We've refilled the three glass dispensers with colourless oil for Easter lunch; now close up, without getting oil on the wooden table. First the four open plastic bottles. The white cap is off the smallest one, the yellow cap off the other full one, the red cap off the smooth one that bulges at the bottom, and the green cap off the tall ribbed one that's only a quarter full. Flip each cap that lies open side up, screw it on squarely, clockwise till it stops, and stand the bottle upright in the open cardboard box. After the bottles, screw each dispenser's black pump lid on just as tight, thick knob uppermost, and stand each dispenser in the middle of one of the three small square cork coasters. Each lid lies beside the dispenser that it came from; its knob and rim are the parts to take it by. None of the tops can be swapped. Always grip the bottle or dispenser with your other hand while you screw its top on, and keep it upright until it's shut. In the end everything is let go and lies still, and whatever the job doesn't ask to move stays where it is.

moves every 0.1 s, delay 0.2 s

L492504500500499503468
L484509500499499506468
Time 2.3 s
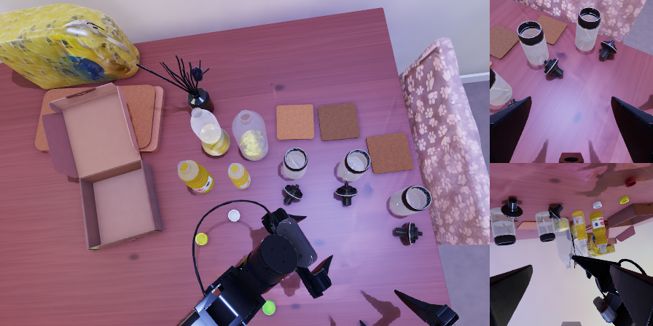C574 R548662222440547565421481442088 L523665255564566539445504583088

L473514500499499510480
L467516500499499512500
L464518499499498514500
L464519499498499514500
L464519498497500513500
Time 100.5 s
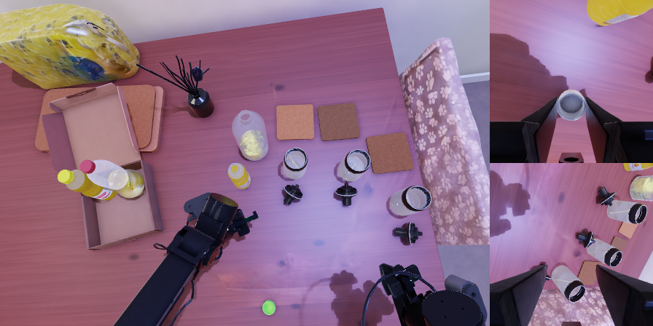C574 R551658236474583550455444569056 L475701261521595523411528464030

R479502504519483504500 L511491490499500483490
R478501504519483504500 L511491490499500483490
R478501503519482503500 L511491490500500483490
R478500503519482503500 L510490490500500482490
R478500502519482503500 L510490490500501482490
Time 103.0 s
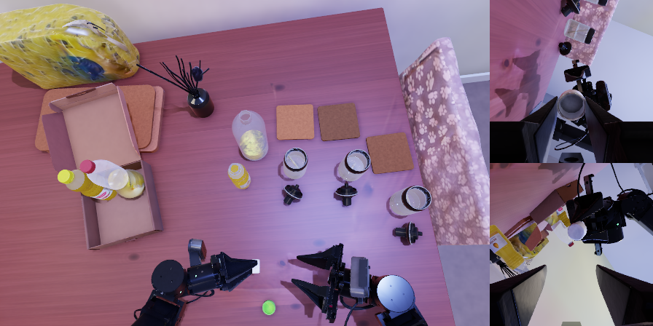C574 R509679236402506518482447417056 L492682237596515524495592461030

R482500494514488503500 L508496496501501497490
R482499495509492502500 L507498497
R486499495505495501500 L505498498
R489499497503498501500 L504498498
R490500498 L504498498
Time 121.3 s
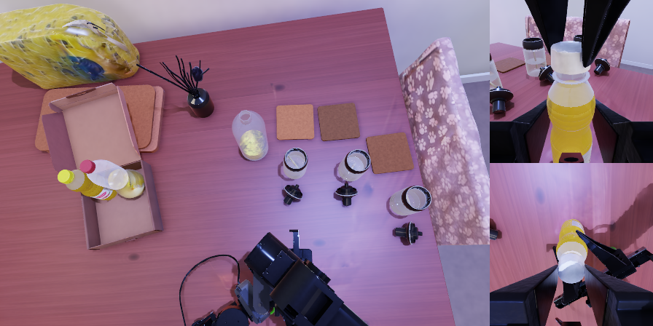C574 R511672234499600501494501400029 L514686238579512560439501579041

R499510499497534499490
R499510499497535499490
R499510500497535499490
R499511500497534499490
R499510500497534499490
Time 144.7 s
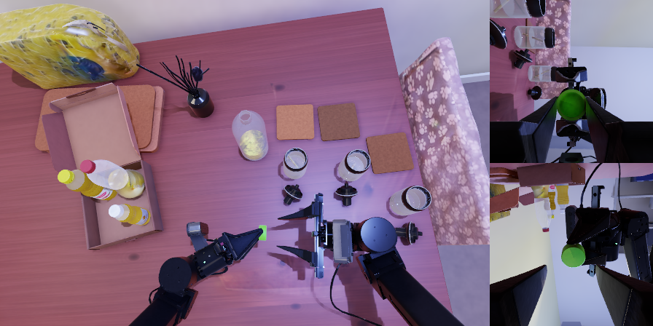C574 R501670255400500503497495400055 L495670257587502549500600496031

R490498498 L503499499
R491499498 L502499500
R493499499 L502499500
R492499499 L502499500
R492498499 L502500499
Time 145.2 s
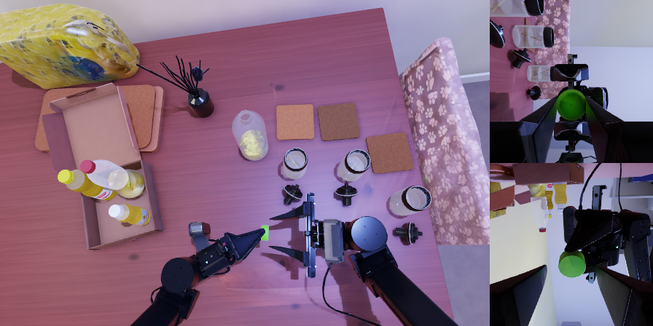C574 R498670255400500502498496400055 L496670257587502549500600497031

R494498498
R497498498
R499499499
R499498499
R499498498
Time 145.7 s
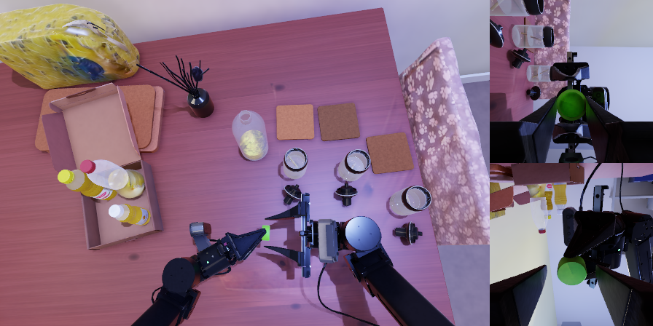C574 R495670255400500502498496400055 L497670257587502549500600497031

R500498498
R500499498
hold
hold
hold
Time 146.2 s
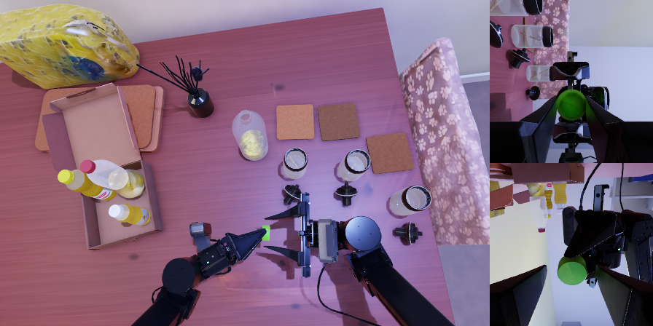C574 R495669255400500502498497400055 L497670257587501549500600497031

hold
R500500500500500500460
R500500500500500500460
R500500500500500500460
R500500500500500500470
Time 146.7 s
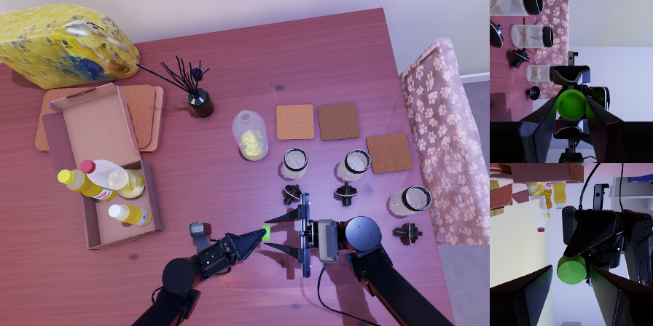C574 R495669255400500501499497400031 L497670257587501549500600497031

R500500500500500500470
R500500500500500500470
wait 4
L500500501500500500540
L500500500500500500540
L500500500500500500540
L500499500501500500532
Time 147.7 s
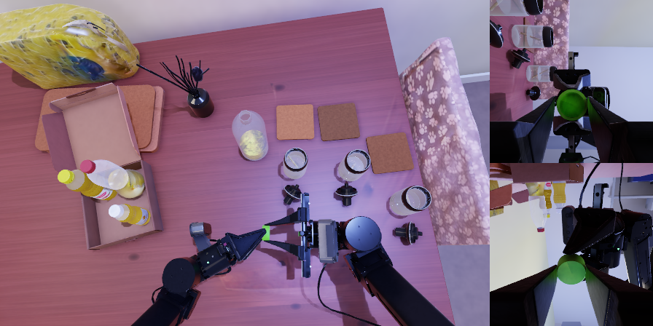C574 R495669255400500501499497400031 L497670257587501549500600497046

L498499500500500500517
L496499501500500500507
R502500500 L490500501
R504500500 L487500500
R508500500 L487500503503499503500
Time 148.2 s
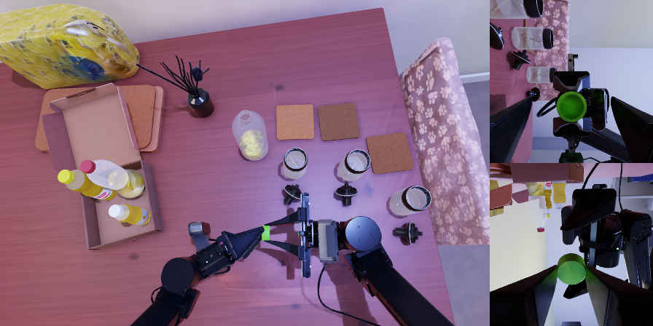C574 R495669255400500501499497400031 L495670257587501549500600497087

R511499500 L490500505506498505500
R516496498500504498490 L492503510509497510500
R520493496500507496490 L494504515512495513500
R525490495499512492490 L495504518514494515500
R529491495498516489490 L494504519514493516500
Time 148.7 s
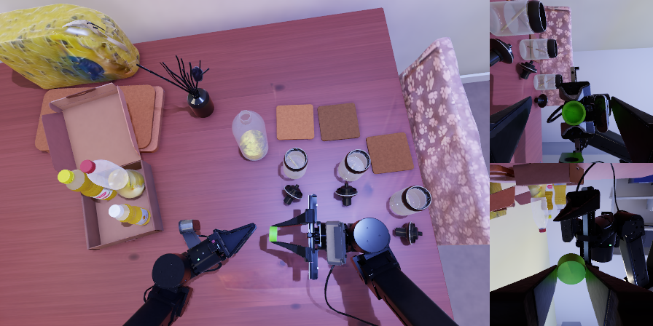C574 R500669254400501503496497400031 L490671260585504552493600504087

R531491494497517486490 L494504519514493516500
R531494494497517484490 L494504520514493516500
R531496494497515482490 L494505520514493516500
R531497493496514481490 L494506519514493516500
R530495493496512480490 L495506519514493516500
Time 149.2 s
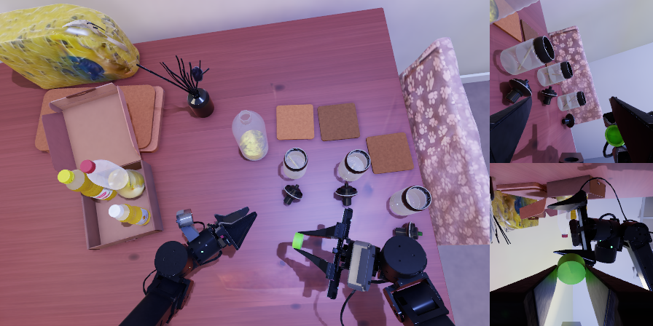C574 R515663250407522528471499404031 L488672270577512563466591524087

R530493492497511479490 L495505519514493516500
R530494491497509478490 L495504519514493516500
R531494490497507478490 L494504519514493516500
R530494490496506478490 L494504519514493516500
R530494490496505478490 L494504519514493516500
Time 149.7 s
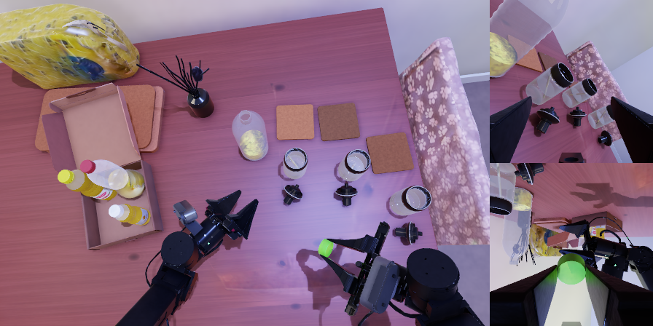C574 R528659248424551541457508410031 L485674278566515573443574536087

R529494490495503478490 L495503519514493516500
R529494489495501477490 L495503520515493515500
R528495489494500477490 L495502520515493515500
R528494488494499478490 L494502519514493516500
R528494488493498478490 L494501519514493516500
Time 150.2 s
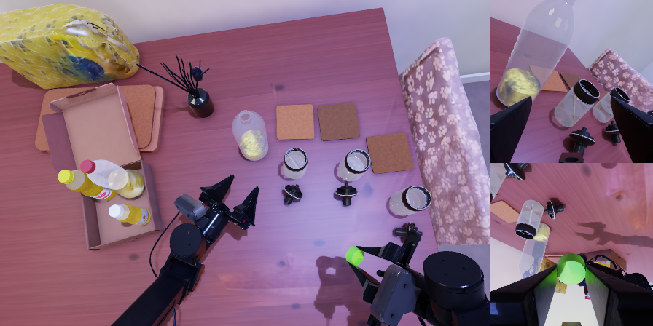C574 R540654244449576539458518411031 L483676287555513583424550542087

R527494488493497478490 L494502519514493516500
R525495488492496480490 L495502517514493515500
R522495489493495483490 L496501515512494513500
R518495490494496486490 L497501512509495510500
R515496492495497489490 L497501510508496508500
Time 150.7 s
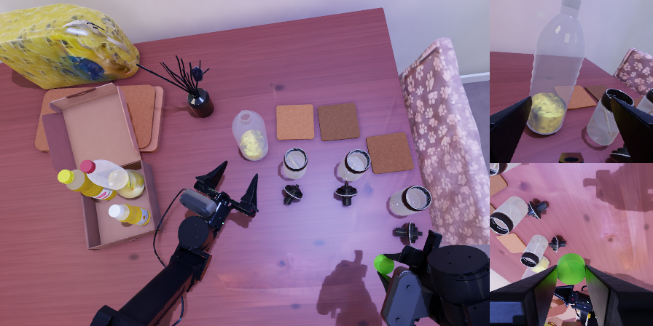C574 R550651241472591530467521408031 L480677295545508589412525542087

R512497493495497491490 L497501508506497507500
R510497493496497492490 L498501507505498506500
R509496493496498493490 L498501507505498506500
R509496494497498494490 L497503506504497505500
R509497495497498494490 L497502506504497505500
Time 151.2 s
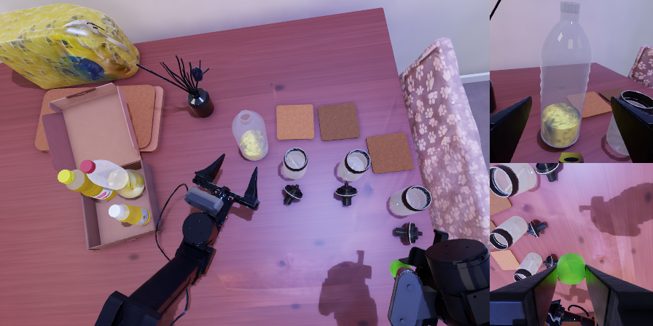C574 R556650239486596523476519405031 L480677299540503592409510539087

R508497495497498494490 L497501506504497505500
R506498496497499497490 L498501504503498504500
R503499496 L499502502
R501499497 L500502501
R500499497
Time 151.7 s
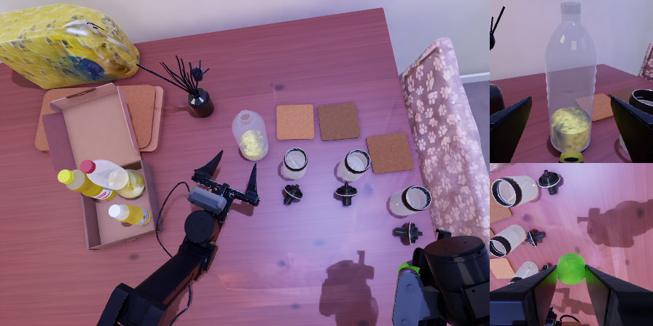C574 R559649238493598519480517404031 L479677301537500593407502537087

R500499497
R500499497 L500502500
R500498498
R500498498
hold
hold
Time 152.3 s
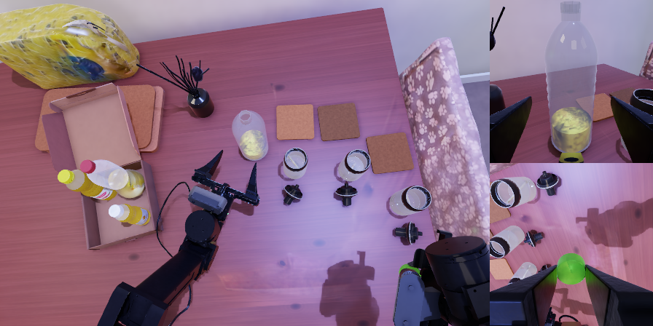C574 R559649238493598518480516403031 L479677301536500593407501536087

hold
L502500506
L504500512
L508501522
L511502527
L509503523
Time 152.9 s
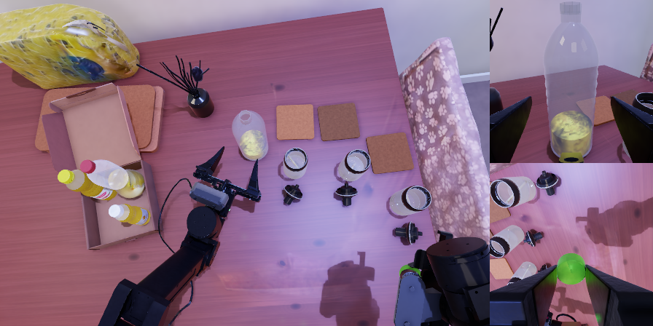C574 R559648238493598518480516403031 L480677304536499593407501536087

L507503519
L506503517
L506502516
L505503513
L503503510
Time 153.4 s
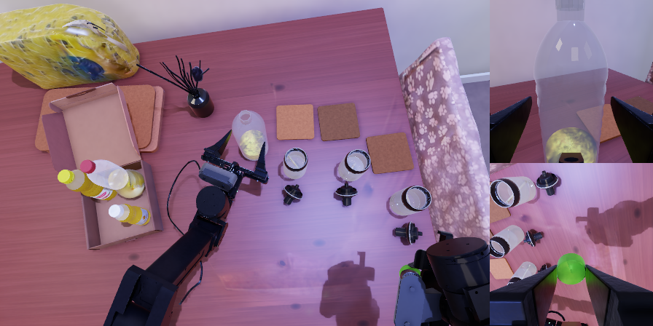C574 R559648238493598518480516403031 L484677314536499593407501536087

L503503508
L502502505
L501502505
L502502506
L502502508
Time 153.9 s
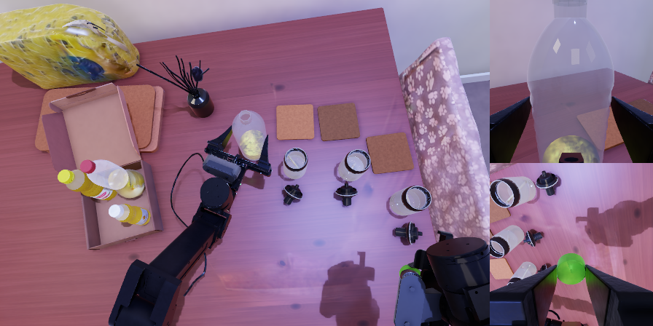C574 R559648238493598518480516403031 L486677318536500593407501536087

L502502506
L501502503
L500502502
L500502501
L500502501
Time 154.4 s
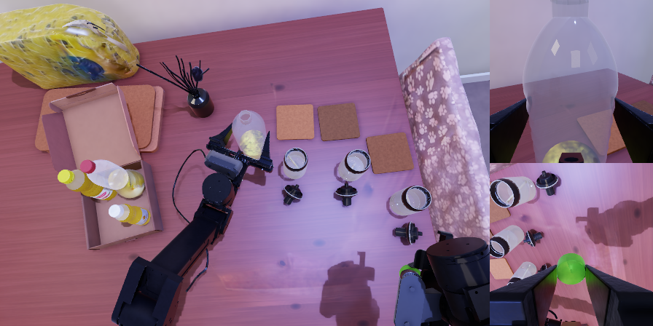C574 R559648238493598518480516403031 L487677321536500593407501536087

L499502501
L499502500
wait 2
L500501500500500500460
L500501500500500500460
L500501500500500500460
L500501500500500500460
